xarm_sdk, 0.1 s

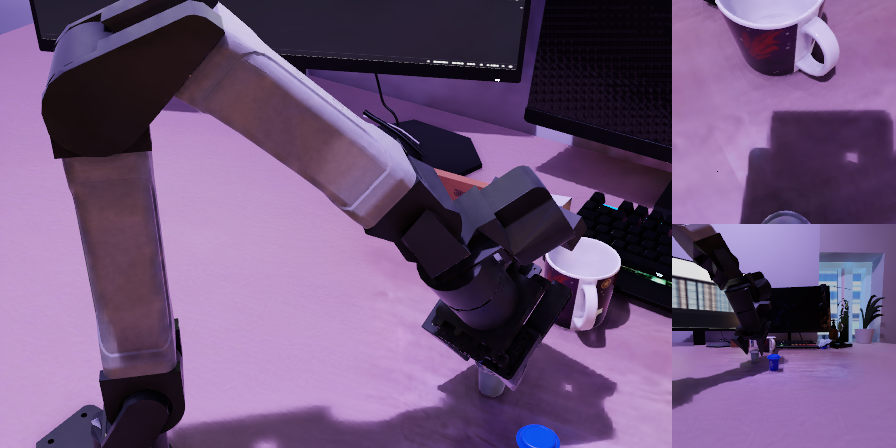R 271 -211 38, 63 -10 -77, -19 -98 -3, 54. Camera -336 -441 611, 70 47 -54, 56 -83 0
arm.set_servo_cartesian([270.7, -210.6, 37.8, -177.7, -39.3, -12.4])
arm.set_gripper_position(621)

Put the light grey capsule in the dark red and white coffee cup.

arm.set_servo_cartesian([274.9, -215.2, 39.5, -179.1, -39.0, -13.1])
arm.set_gripper_position(558)
